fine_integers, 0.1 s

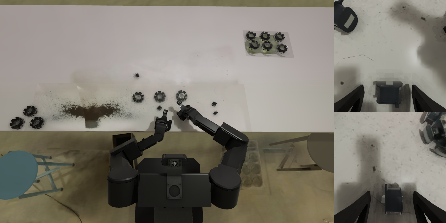R 467 -78 21, 38 31 -87, 63 -78 0, 55. L 391 43 21, 47 -10 -87, -22 -98 0, 61. Camera 56 29 1194, 33 0 -94, 0 -100 1
46704,-7755,2109,-27217,-9655,-7091,5537,39136,4316,2101,29732,-3315,7700,6147

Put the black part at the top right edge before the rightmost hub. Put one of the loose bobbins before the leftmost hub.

46680,-7811,2030,-27275,-9702,-7046,5616,39209,4040,2230,29653,-3399,7879,6326
